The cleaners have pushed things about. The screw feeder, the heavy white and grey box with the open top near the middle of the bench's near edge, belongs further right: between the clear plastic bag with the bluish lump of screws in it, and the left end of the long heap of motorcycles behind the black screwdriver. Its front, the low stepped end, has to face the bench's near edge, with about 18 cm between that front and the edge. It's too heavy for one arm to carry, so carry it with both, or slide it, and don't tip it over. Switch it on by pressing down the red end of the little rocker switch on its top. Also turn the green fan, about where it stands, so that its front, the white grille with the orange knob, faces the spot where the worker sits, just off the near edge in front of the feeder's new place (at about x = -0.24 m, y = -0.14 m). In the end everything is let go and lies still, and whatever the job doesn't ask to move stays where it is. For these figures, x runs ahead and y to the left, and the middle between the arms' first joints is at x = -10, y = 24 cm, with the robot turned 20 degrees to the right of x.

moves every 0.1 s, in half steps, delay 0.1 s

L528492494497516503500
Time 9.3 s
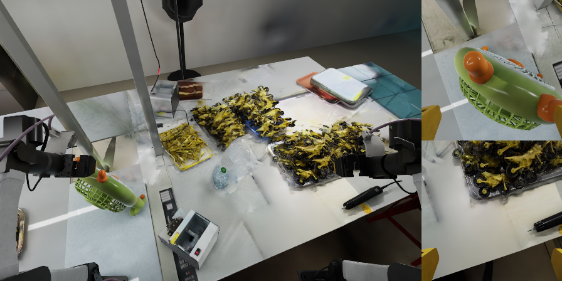C550 R621638342497588548600502503094 L400639336500588548600498503094

L554486488494532507500
L573478488494544509500
L574468492499550512500
L572474492501552513495
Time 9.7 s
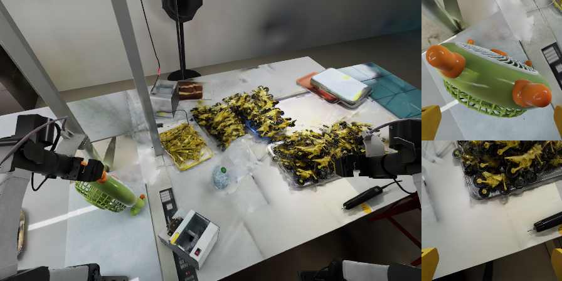C550 R621638342497588548600502503094 L411638333508591541599499483094

L570480492501552513495
L568488491501552513493
L570492492501552513495
L568494489501552513493
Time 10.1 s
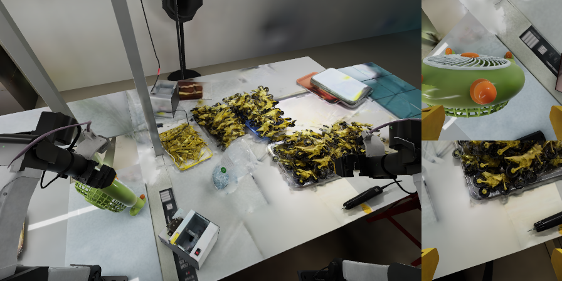C550 R621638342497588548600502503094 L422638331513592536591503459086

L568494489503552513495
L568496489506552512493
L568498489506552512495
L568502489504552511493
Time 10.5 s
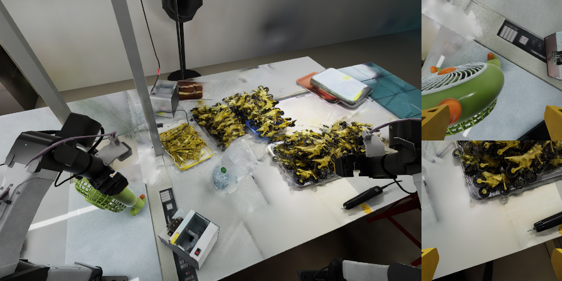C550 R621638342497588548600502503094 L434639329518594530576506435077

L570506490504552511495
L570508490501552513494
L570510490501552513500
L570514492501552513500
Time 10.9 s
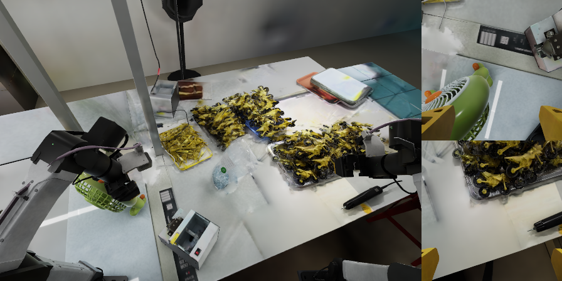C550 R621638342497588548600502503094 L446642326520596522554508416069

L570518490501552513500
L573520488502552511494
L575522489504552511494
L578524491504552509494
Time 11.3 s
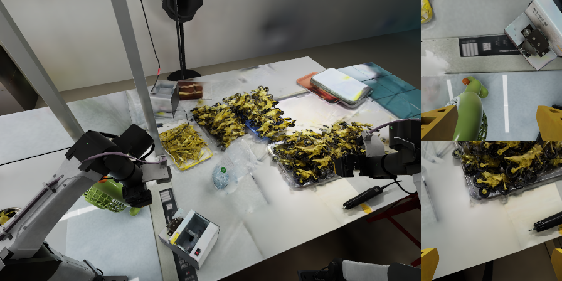C550 R621638342497588548600502503094 L458648323517598513528508404064

L578526493504552509500
L556516499505536505500
L558514499507536504500
L564516496507540504500
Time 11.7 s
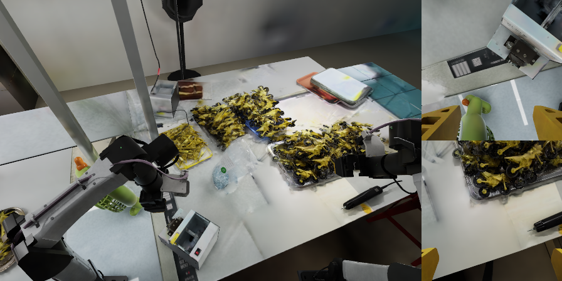C550 R621638342497588548600502503094 L469654321514599507504507400059

L558514497505534503500
L561520496503536505493
L569520495505538505493
L565514495505536503500
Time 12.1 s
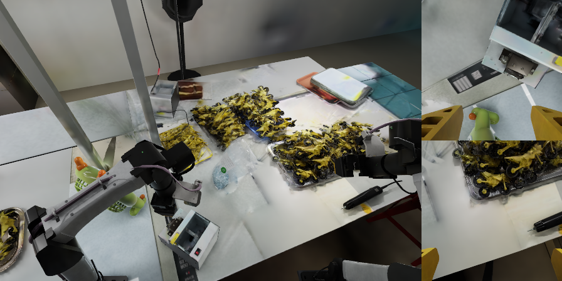C550 R621638342497588548600502503094 L478659319510599505486506401054

L567520495503536503500
L566518497503536503500
L567520495503536503500
L546512496504524501500
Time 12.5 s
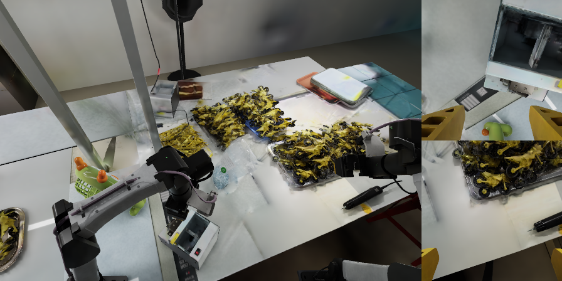C550 R621638342497588548600502503094 L488664317507600503468505406053

L537506498504520501493
L537500500504518499493
L540506497504520501500
L534510496501518502500
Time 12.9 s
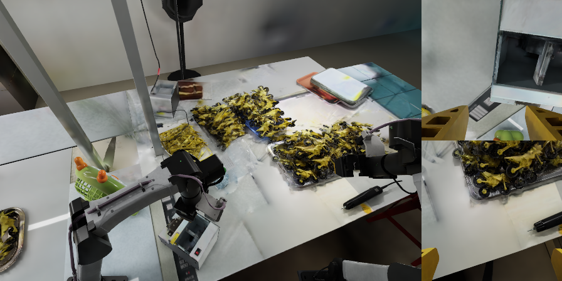C550 R621638342497588548600502503094 L494667317505600502458504409046

L528506496502516500500
L525502498502514500500
L525500498502512499500
L525500498502512500500
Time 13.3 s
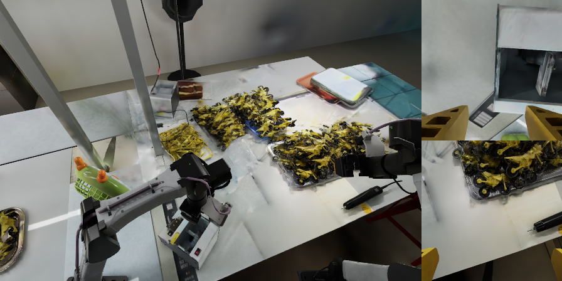C550 R621638342497588548600502503094 L498669316504600501452503412046

L523502497502512500500
L521500499502510499500
L515498499502506499500
L510496500
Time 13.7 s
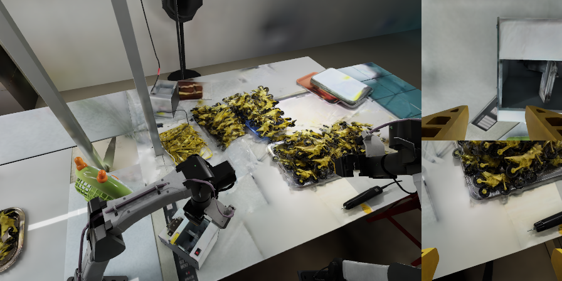C550 R621638342497588548600502503094 L500670315503600501449502414046

L510494502
L510496500
L510496500
L506496499
L504498501
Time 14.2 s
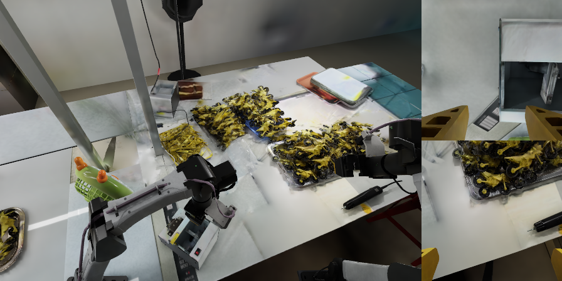C550 R621638342497588548600502503094 L501670315503600502448503415046

hold
hold
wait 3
L497528497497498505491
L493556496493496511491
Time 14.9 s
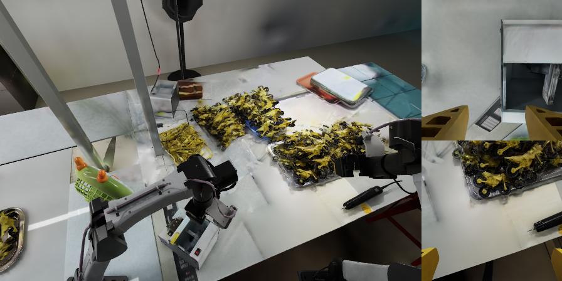C550 R621638342497588548600502503094 L501669316504600502447504415044

L491578494493496513495
L489584493493498511500
L489576493496498507500
L487566493497496505500
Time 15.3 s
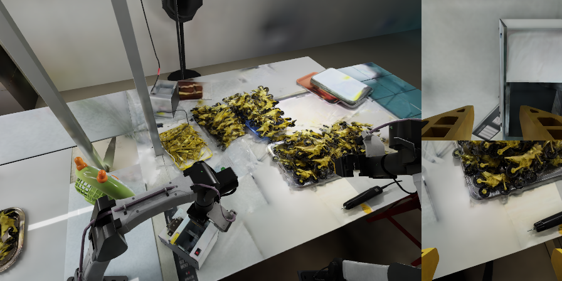C550 R621638342497588548600502503094 L501680316500600500447500415037

L487550493
L489538493
L489524493
L489516493
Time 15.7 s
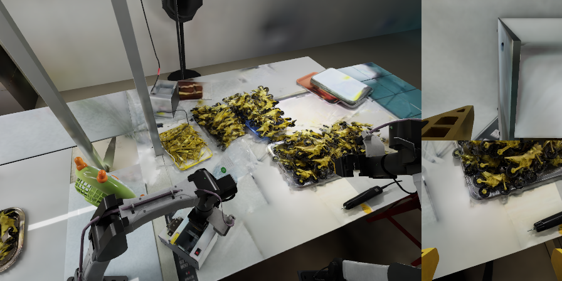C550 R621638342497588548600502503094 L501689315498600499447499415037

L491508494500496502475
L491502494500498500475
L493500494500496500489
L494500499
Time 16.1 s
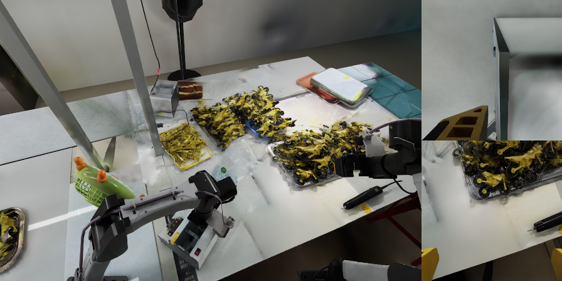C550 R621638342497588548600502503094 L500690315497600499447497415013

L494500499
L494500499
L494496501500496498488
L496492501500498498488
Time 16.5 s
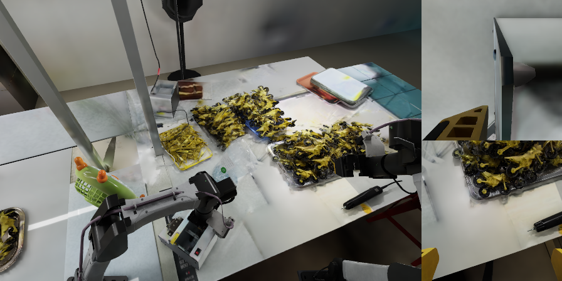C550 R621638342497588548600502503094 L500691314497600498448497415009

L499490504
L500490502
L498492500
L500488500503496497496
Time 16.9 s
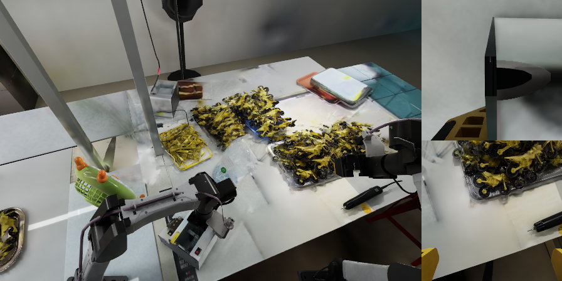C550 R621638342497588548600502503094 L500691314497600499449497414005

L500486500505492497496
L498478500510476494496
L498470500514460491496
L501470506512444493496
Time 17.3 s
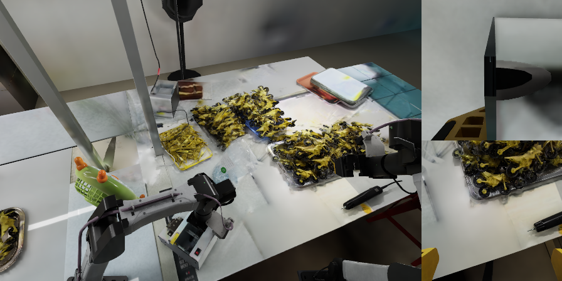C550 R621638342497588548600502503094 L499691314497600501451499413005

L509472512510436492496
L519474515511432490496
L527474518511426488496
L530476521509422488496
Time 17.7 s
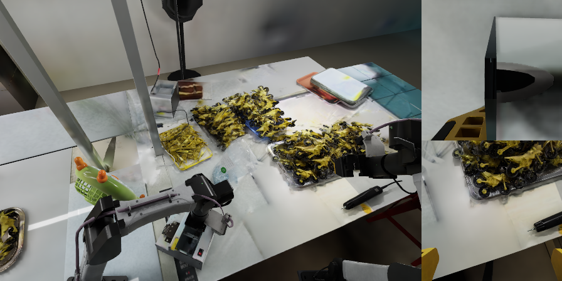C550 R621638342497588548600502503094 L496691314493600502470500405005

L535476525509420486496
L535480527509422486496
L529484525507424487496
L522486521505426489496
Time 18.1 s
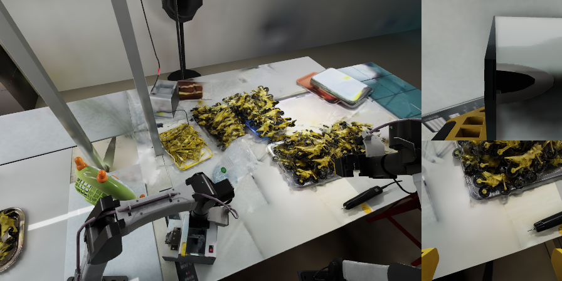C550 R621638342497588548600502503094 L496690315493600503500503400005

L520488521505426489496
L517490523505424489496
L512490521504424491496
L508490520504422491496
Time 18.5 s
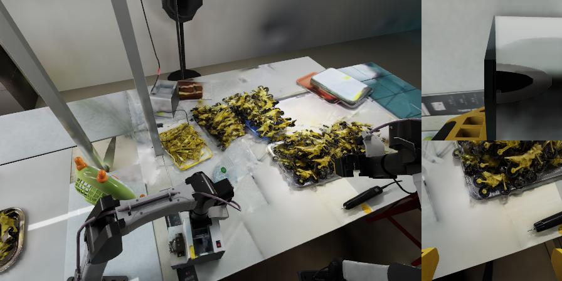C550 R621638342497588548600502503094 L495689314493600502527504404005

L502492519504422491496
L498492516506420491496
L494490515506420493496
L492488515510418494496
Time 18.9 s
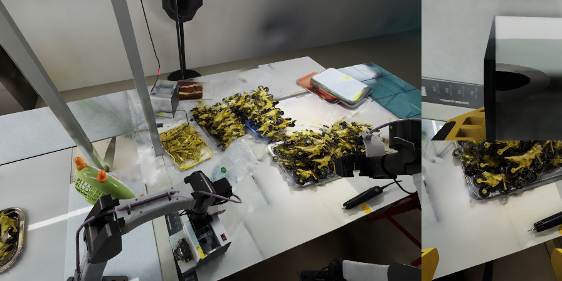C550 R621638342497588548600502503094 L494690313493600498552502415005

L492488519512416494496
L491488521513416495496
L490486524515416497496
L492486525517416498496
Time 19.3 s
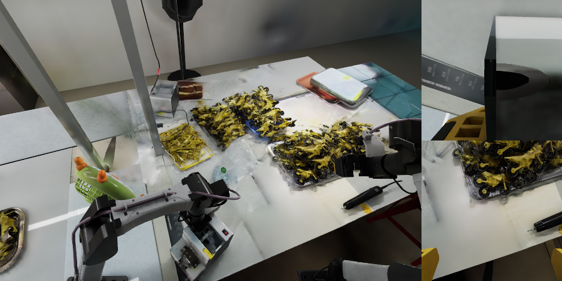C550 R621638342497588548600502503094 L492690310493600494574501433005

L490486524518416500496
L488486524518414500496
L487488522518416502496
L487488522518416502496
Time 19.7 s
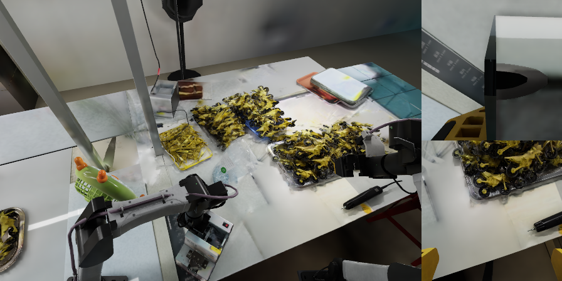C550 R621638342497588548600502503094 L491690308495600493590502457005

L485488521518416504496
L484488523517414506496
L482490523517414506496
L482490523515414506496
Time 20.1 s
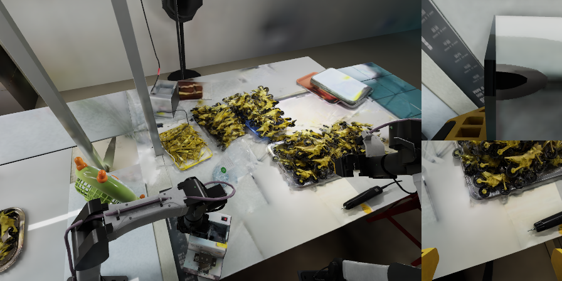C550 R621638342497588548600502503094 L491689305496600492599503485005

L481490520515416506496
L483490519515416508496
L484492517514416509496
L483492519514424509496
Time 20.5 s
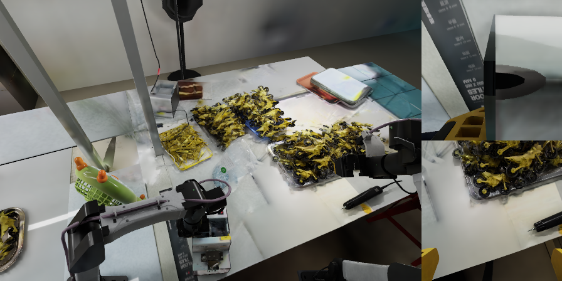C550 R621638342497588548600502503094 L491689302497600492599504515005

L483492521513432507496
L474494533513446507496
L468496542513458507496
L470494542514482503532
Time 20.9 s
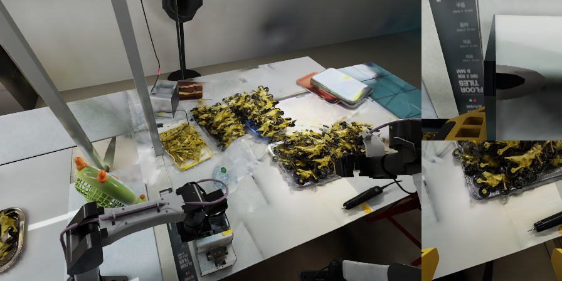C550 R621638342497588548600502503094 L492689301498600492594504534005

L472492543515498497532
L474480539515502499520
L478480534513500505500
L481460528508498510500
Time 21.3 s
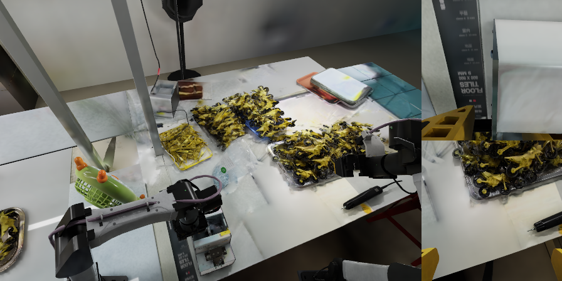C550 R621638342497588548600502503094 L490686303503600495594499535036

L487434528508496508500
L501420529510496500500
L507426522506498499500
L504458517
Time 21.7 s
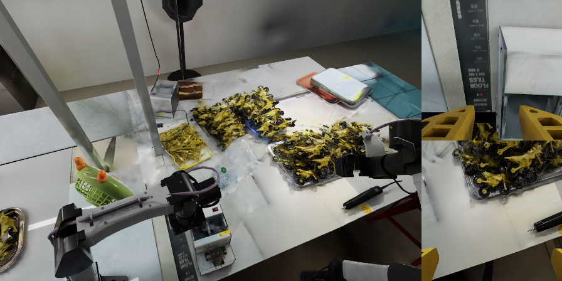C550 R621638342497588548600502503094 L488675304500600498594500535036

L506486518
L503508515501498506500
L501510515501498506500
L503510515501498506500
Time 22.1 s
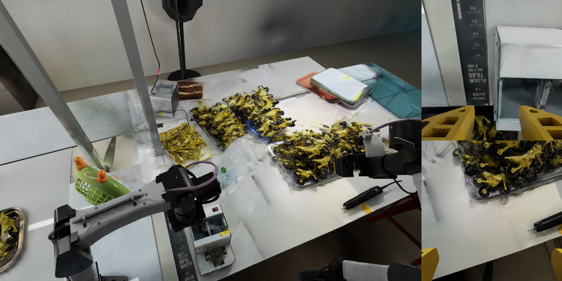C550 R621638342497588548600502503094 L488670305502600499594498535036

L502512511501498506500
L501510506
L501506502
L501500502
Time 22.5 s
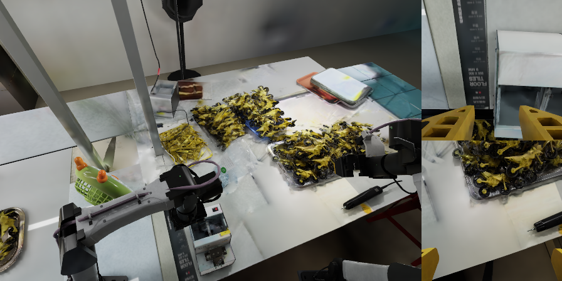C550 R621638342497588548600502503094 L488671306500600500593500536036

hold
hold
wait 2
R473508492497496503500 L475486509500498498500
R446516483492492506500 L450472519503494495500
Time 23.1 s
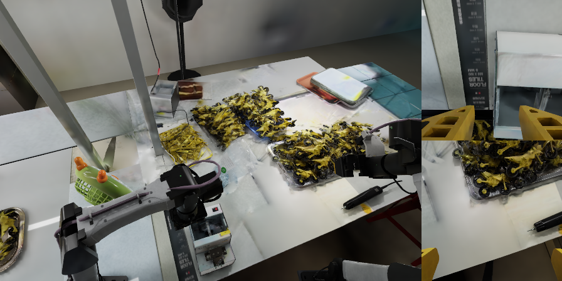C550 R621639342497588548600502503094 L488671307499600500593501536036

R433518478490490508500 L439462523506492491500
R430516474490492508500 L428450516509494490500
R427514471492492508500 L423446513509494490500
R433514470492494508500 L425454511508494494500
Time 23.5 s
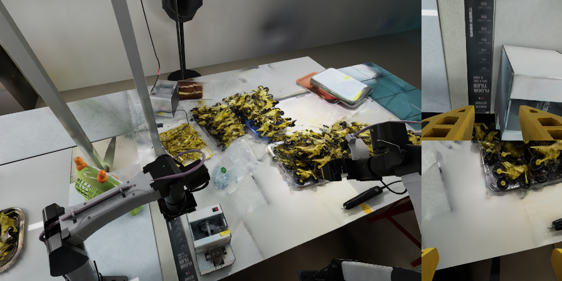C550 R610642339489590542599506512094 L480666312503600503590496542036

R433516470490494508500 L425458513508492494500
R431516470488494506500 L425460513508492494500
R435518472488494506500 L427462514507492496500
R435518472489494504500 L427460512510492494500
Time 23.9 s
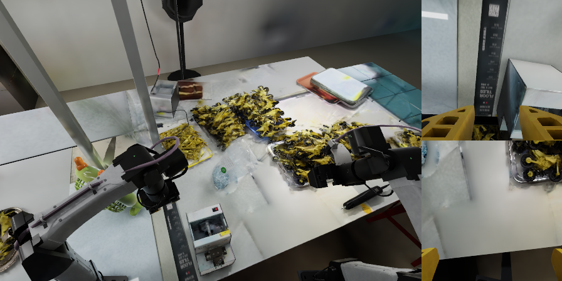C550 R597645335483592535597511520094 L468658316507600507587491549036

R432522474487492503500 L429460514512490493500
R436520477487492501500 L433458513514490493500
R435524479486494499500 L429456512516490493500
R433528478486494499500 L429454514518488492500
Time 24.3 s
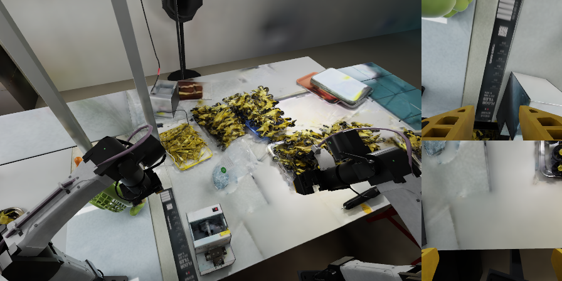C550 R585648331479593528595514527094 L457652320508599512582486556036

R437526479486496499500 L433454515520488492500
R435526479486496497500 L433452515522486493500
R431526480489496495500 L432450519522486493500
R432522482491498496500 L434452520522486495500
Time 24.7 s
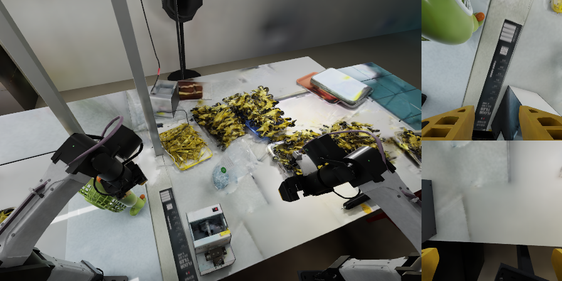C550 R574652326478596519593515533094 L445646325510597521574479563036

R432518484493500496500 L432456519519484496500
R429514488493500496500 L428460518519484498500
R429510490494500499500 L432462517516484500500
R426506491496502499500 L430464517516484502500
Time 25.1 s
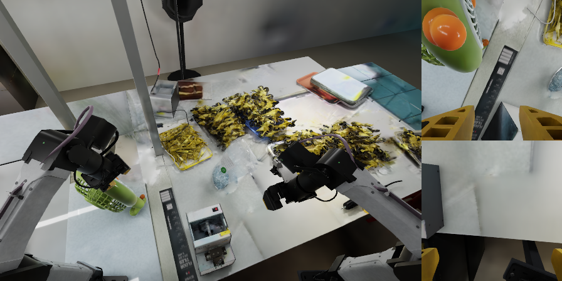C550 R562658322482598510592513537094 L433641330507595530565473571036

R424504491498504500500 L428468518516482504500
R428502492500504498500 L430474517511484505500
R424506491499504498486 L430480521509484506528
R420508490499506496486 L427488524504484507528
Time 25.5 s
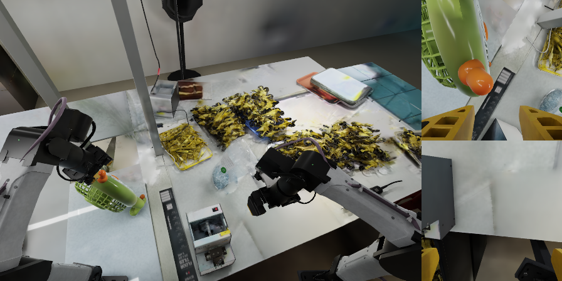C550 R551661318485599505592512538090 L421637334502593536556469577043

R440504494500506498493 L446498518501490506513
R441506490501508496488 L446502520501490504531
R435504489501508496488 L439500523503488505530
R443502491500506498494 L452498520505492503514
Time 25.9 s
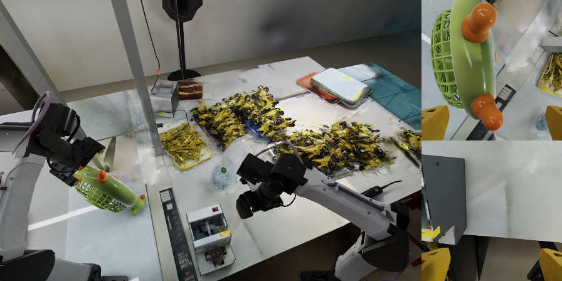C550 R540664316488599503592510538071 L409637337495593536548471583086

R445508491499508496488 L478496513
R446506494501508496488 L497494503
R443504491501508496494 L501494502
R461504493503506497500 L503494503
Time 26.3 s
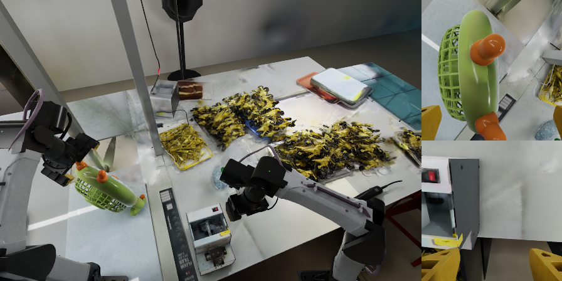C550 R531666313491600501593508536057 L405638339493593536545471584093

R467502499502506499488 L503494503
R469498499504506499488 L504494501
R467498499504506499495 L502496499
R470502497503504497500 L502496499
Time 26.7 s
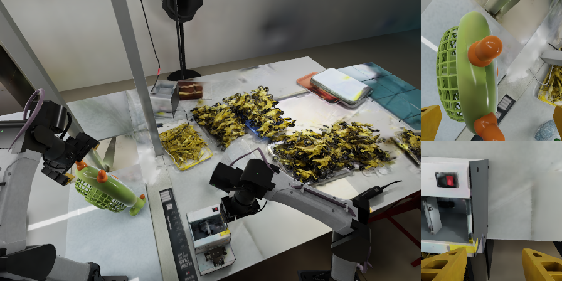C550 R526667312492600501594507534045 L405637339493593537546470584093

R474502498 L503496497
R475500500 L503498497
R478500499504504499500 L503498497
R476500498 L503498497
